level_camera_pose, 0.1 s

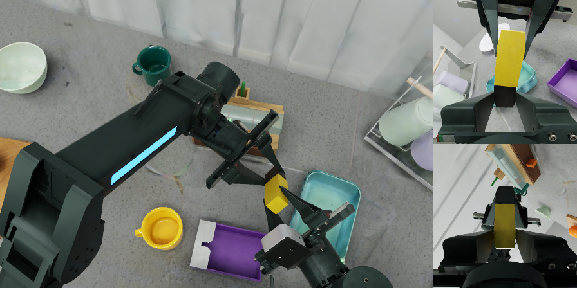R 97 565 146, -46 16 87, -67 58 -46, 32. L 101 612 198, 76 51 -41, -65 52 -55, 32. Camera 780, 0 92 39, 100 0 0
R524641286454516587433558454032 L525653299576551459435552445032

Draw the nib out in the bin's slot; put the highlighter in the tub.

R517644277440525576442552437000 L530660305572566481440547435000
